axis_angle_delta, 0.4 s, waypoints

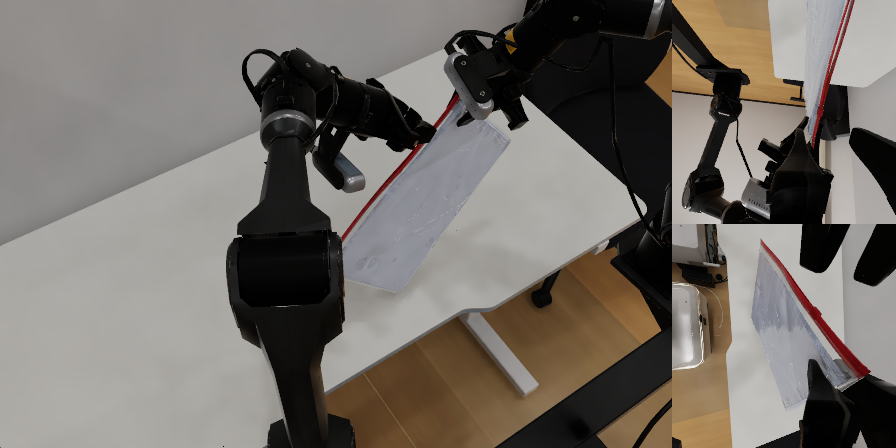R 273 -109 383, 32 29 -90, 95 -6 32, 20. L 270 -15 414, -7 -78 -62, 99 1 -13, 53. Camera -210 408 1064, 49 -31 -81, -54 -84 0

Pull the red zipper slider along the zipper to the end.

right position: 0.2 0.1 0.4; rotation: 0.50 -0.83 -0.25 1.0; gripper: 0.0
left position: 0.0 -0.3 -0.3; rotation: -0.06 0.97 0.25 0.9; gripper: 5.2
